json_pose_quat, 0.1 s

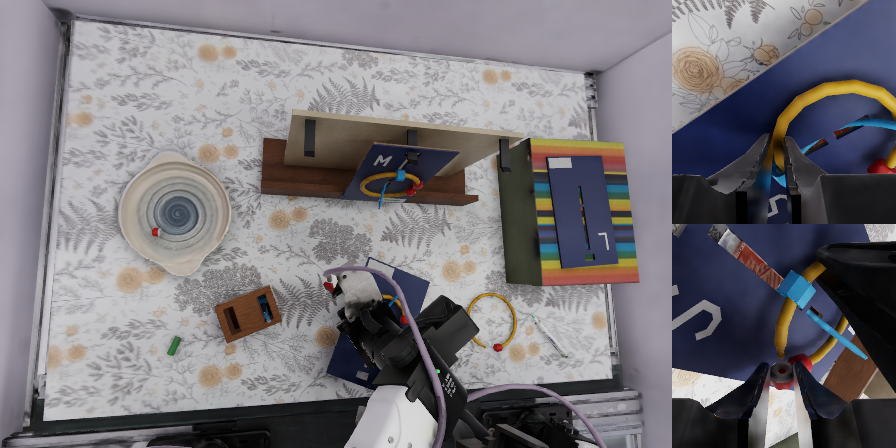R 190 -19 87, 51 38 -77, 67 38 63, 14. L 213 47 82, 23 10 -97, 56 -83 4, 7. Camera 315 218 702, 12 -19 -97, -1 -98 19
{"right": {"position": [0.190, -0.019, 0.087], "rotation": [0.136, 0.463, 0.819, 0.310], "gripper": 0.014}, "left": {"position": [0.213, 0.047, 0.082], "rotation": [0.016, -0.948, -0.291, -0.127], "gripper": 0.007}}

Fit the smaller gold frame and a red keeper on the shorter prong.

{"right": {"position": [0.192, -0.014, 0.084], "rotation": [0.135, 0.462, 0.820, 0.310], "gripper": 0.000}, "left": {"position": [0.213, 0.046, 0.082], "gripper": 0.000}}
